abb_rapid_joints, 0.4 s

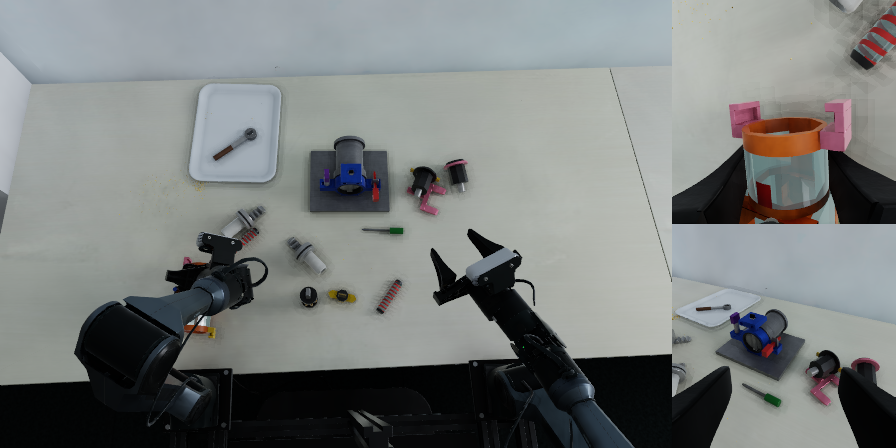R joints 15 47 -6 -36 -26 33, 232 -183 204, 87 41 -26, 43 -90 0, 73. L joints -33 93 -26 56 42 -70, 225 301 41, 31 46 -83, -7 -86 -50, 56. Camera -5 42 993, 34 -2 -94, -3 -100 1
T_ROB_R: MoveAbsJ [15.4,46.8,-6.0,-35.6,-26.2,32.9], vmax, fine, tool0;
T_ROB_R: g_MoveTo 72.7;
T_ROB_L: MoveAbsJ [-32.7,92.6,-26.3,55.9,42.2,-70.0], vmax, fine, tool0;
T_ROB_L: g_MoveTo 56.0;

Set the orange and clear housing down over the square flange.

T_ROB_R: g_MoveTo 72.9;
T_ROB_L: MoveAbsJ [-32.8,90.4,-27.4,53.1,44.4,-66.5], vmax, fine, tool0;
T_ROB_L: g_MoveTo 15.3;
